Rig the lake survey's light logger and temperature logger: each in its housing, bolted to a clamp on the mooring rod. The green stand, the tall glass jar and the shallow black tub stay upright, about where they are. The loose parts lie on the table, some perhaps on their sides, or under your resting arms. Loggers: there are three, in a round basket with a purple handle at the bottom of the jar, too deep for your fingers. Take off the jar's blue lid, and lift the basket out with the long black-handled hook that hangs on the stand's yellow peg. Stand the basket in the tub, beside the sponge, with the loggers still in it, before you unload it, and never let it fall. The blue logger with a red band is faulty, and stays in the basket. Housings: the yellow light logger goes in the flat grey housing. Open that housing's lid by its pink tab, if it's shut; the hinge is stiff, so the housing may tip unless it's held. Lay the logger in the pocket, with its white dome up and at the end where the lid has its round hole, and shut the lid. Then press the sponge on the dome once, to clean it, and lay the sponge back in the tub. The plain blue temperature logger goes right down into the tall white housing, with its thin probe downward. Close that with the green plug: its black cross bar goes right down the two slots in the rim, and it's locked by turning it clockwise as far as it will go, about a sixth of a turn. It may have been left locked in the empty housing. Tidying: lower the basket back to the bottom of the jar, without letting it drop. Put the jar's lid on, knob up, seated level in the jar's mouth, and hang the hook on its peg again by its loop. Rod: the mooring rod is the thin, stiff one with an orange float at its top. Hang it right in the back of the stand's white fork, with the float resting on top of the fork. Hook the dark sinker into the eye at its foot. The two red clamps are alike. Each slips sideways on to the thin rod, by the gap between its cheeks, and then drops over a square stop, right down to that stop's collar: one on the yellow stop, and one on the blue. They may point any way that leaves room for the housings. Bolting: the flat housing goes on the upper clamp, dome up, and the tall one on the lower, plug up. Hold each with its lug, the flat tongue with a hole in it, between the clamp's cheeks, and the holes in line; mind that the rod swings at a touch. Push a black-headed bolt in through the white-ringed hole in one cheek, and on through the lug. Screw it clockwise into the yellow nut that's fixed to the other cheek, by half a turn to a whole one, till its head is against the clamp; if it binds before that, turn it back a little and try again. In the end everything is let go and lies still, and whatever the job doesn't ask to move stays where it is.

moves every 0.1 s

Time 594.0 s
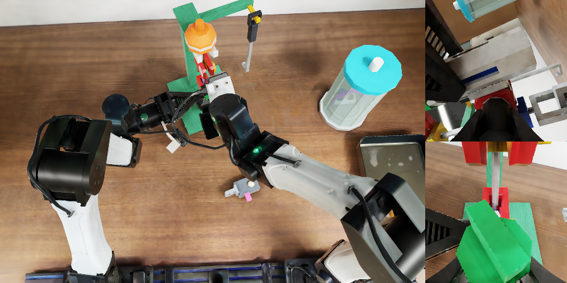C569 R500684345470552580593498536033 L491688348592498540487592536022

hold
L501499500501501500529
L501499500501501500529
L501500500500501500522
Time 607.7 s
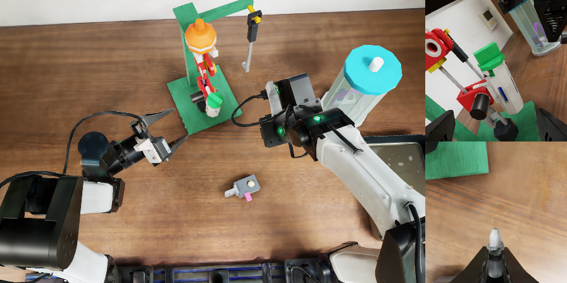C569 R534695329479589540596510527012 L482680327584503554543556429065

R490485493506520518490 L504499490473496485500
R491485493505519519490 L504499491474496485500
R491486493504519520490 L504498491474496484500
R491487493504518521490 L504499491473497484500
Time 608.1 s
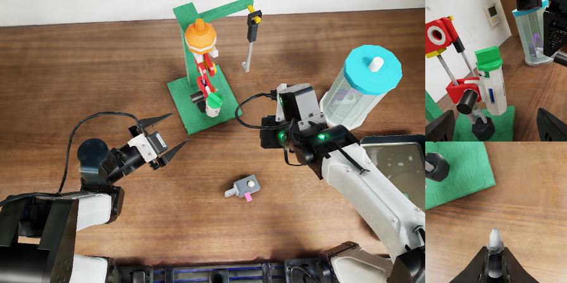C569 R531692328473582550596527508012 L482678323582505557553531421065

R490487493504518521490 L503499490473497484500
R491487492503517521490 L504499490474497484500
R491487493503517522490 L504499490475496484500
R492488493502516522490 L505500491474496484500
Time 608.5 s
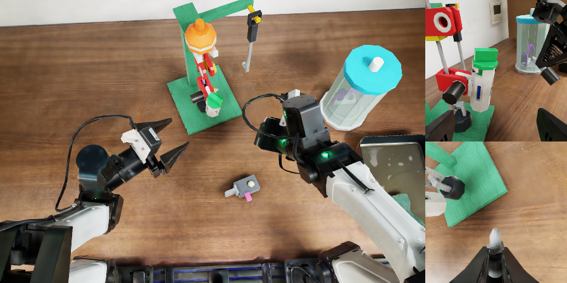C569 R529690327466574559588546493012 L482676320581507559559503419065

R492488493502515523490 L504500491474496484500
R492489493501514523490 L504499491475496484500
R491488492501514524490 L504499491475497484500
R491489492501513524490 L505499492475497484500
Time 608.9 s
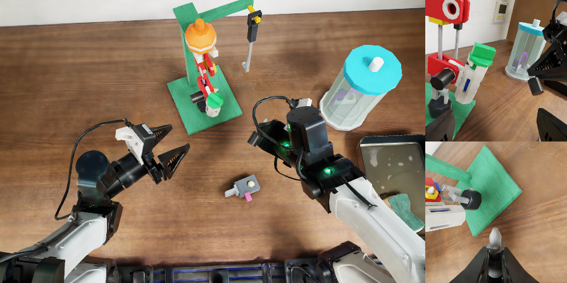C569 R527688327460564566574565482012 L482675317579509560560475424065

R491488492500513525490 L506500492475497483500
R492489492499512525490 L506500491475497483500
R492488492499511525490 L506502492474497483500
R492488492499510525490 L507501492474497484500
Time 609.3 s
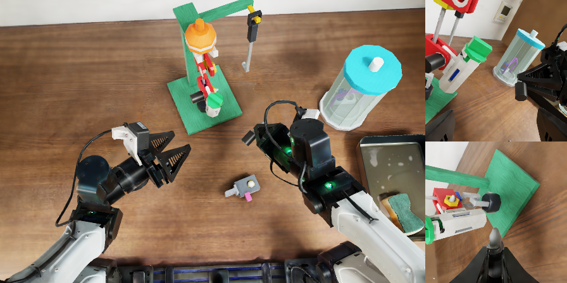C569 R524685325454553571553581474012 L483673314579511560557449435065

R492488492499509526490 L507501493475497484500
R492488492498508526490 L508499493476497484500
R492488491497508526490 L508499494475497484500
R492487491497507526490 L509500494474497484500
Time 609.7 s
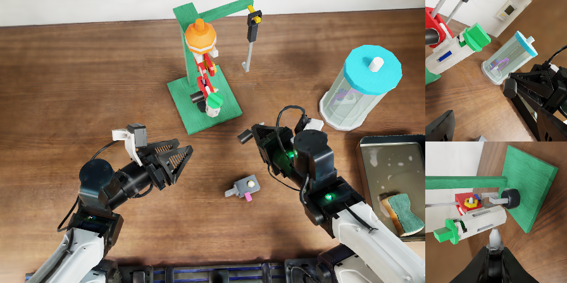C569 R522682324449542575528591468012 L485673312579514560549428452065

R492487491497506526490 L509498495475497483500
R494488492497505524490 L511496497476497483500
R494489492497504521490 L511496498476497484500
R495491494499502514490 L512496498476498484500
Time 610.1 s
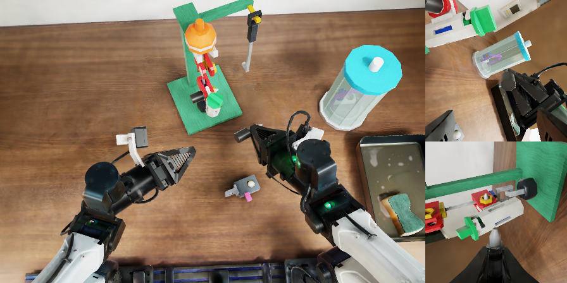C569 R521680323446532578505593465012 L487674309580516558538412473065

R497493495500501508490 L513493500477497484500
R498494496501500504490 L515491501477498484500
R498494496502500503490 L516490502477498484500
R498494496502499502490 L518489503477498484500
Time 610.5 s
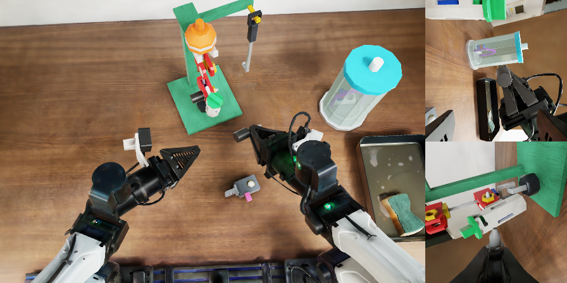C569 R520680323445531577500593463012 L491674308581518556525403495065

R498494496503499501490 L519491504476498485500
R498495497 L520493505475498485500
R499497498 L521494506475498485500
L522495506476498486500
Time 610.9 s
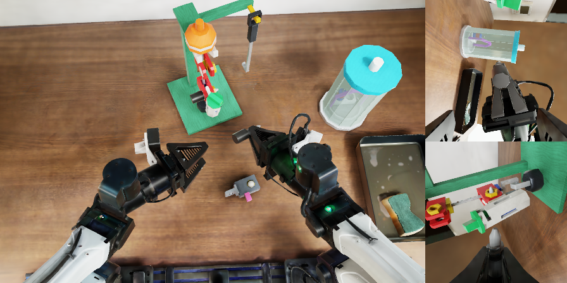C569 R520678322444529577499594465012 L496673308583520552511403519065

L522495506477498487500
L521494509485498491500
L518494511491498494500
L515496511496499497500
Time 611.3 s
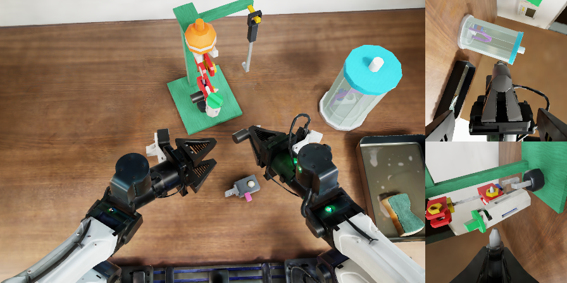C569 R520678322444529577499594465012 L500674309584521550503406534065

L514497510
L514496509
L515496509
L515496509
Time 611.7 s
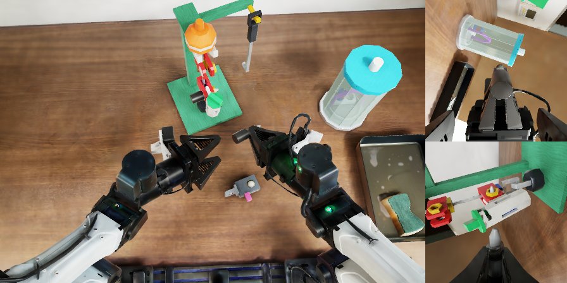C569 R520678322444529577500594465012 L503674311584521551502406535065

L513496508
L510496506
L508495505
L508495504
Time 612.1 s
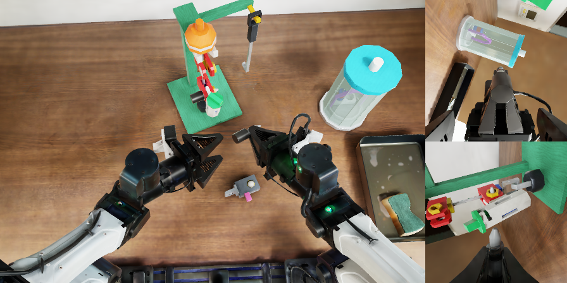C569 R520678322444529578500594465012 L503674312583521551502407536065

L508495504
L508495504
L506496503
L504498502
